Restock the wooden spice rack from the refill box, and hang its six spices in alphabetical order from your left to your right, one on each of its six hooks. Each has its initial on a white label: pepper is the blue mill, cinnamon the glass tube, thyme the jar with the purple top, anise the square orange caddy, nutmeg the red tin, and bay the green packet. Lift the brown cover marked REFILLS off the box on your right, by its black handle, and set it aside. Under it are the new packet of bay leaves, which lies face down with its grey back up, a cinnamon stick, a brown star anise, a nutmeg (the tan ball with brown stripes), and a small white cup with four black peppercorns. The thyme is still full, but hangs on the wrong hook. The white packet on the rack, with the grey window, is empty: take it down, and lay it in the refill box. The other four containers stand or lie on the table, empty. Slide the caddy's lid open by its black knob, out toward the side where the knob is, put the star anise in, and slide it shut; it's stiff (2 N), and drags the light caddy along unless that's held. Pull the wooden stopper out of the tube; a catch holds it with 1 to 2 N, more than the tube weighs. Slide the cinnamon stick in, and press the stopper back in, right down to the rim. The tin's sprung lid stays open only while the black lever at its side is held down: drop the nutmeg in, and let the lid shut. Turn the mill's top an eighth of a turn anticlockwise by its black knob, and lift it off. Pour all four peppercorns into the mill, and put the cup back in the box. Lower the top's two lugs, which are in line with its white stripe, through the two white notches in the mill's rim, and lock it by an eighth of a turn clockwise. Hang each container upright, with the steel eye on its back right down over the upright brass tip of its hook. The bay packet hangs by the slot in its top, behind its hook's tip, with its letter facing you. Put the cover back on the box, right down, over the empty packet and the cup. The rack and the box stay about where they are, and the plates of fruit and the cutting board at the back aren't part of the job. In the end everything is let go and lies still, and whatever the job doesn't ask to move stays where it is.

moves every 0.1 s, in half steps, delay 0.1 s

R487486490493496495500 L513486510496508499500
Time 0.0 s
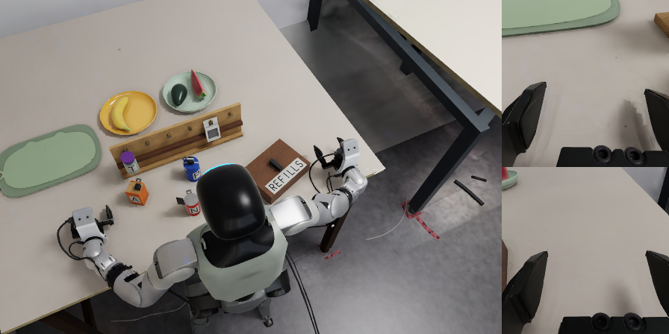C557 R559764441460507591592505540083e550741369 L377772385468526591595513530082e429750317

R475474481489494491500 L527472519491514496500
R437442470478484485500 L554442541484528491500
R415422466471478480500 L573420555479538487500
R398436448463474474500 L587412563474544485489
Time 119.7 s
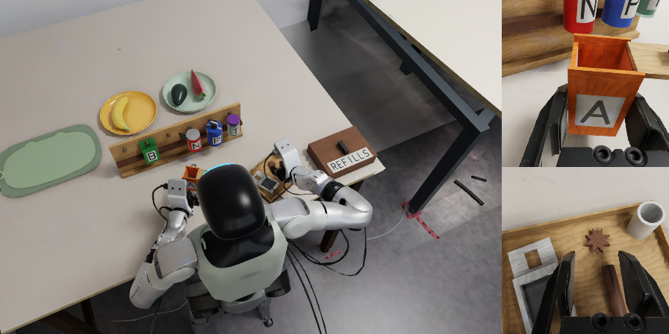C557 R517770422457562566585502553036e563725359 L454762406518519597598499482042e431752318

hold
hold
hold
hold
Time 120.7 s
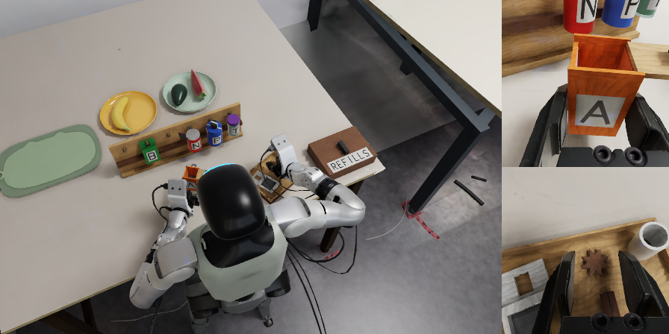C557 R514772428457560568585502553036e561730363 L454762406518519597598499482042e431752318

R499520502
R500510496497500497464
R497506497498500499464
R497504497500500500476
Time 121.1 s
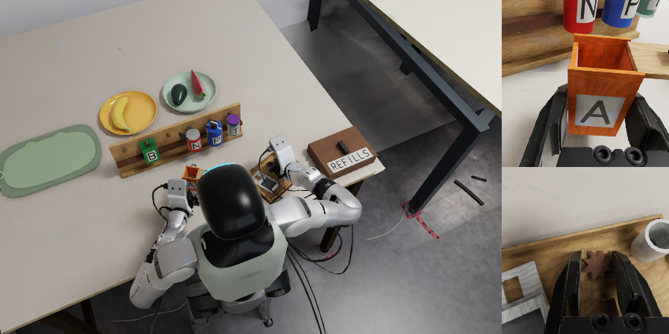C557 R514776429458561567585502552025e559732365 L454762406518519597598499482042e431752318

R495504496500498500477
R495504496498498499477
R497484497
R499466497
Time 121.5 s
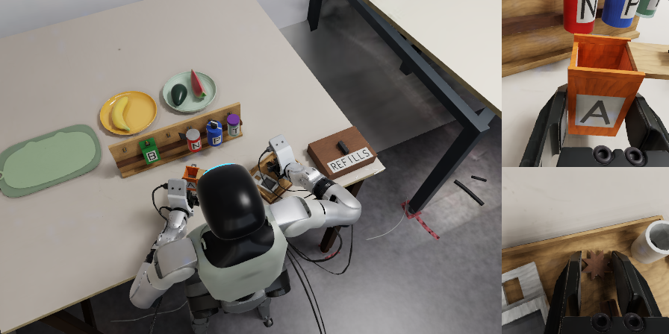C557 R514776429458561567585501553025e559731365 L454762406518519597598499482042e431752318

R487436499499496504490
R474414505501494507490
R444396501499484513490
R421386498498478516490
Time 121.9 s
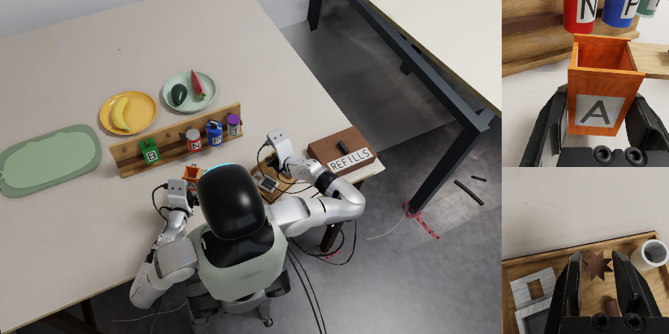C557 R511766429455562564583503556024e560727367 L454762406518519597598499482042e431752318

R405394490498470516490
R401410479495466513490
R393436465495460507490
R386456456494454504490
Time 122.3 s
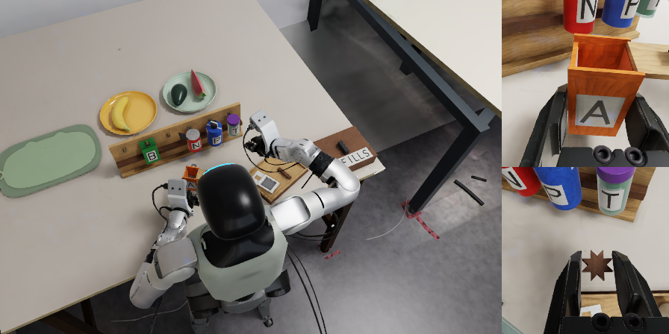C557 R493746428437556554569509572024e556722377 L454762406518519597598499482042e431752318

R381478448496450500490
R381490443499448497490
R386506435503448493490
R394516431507452488490
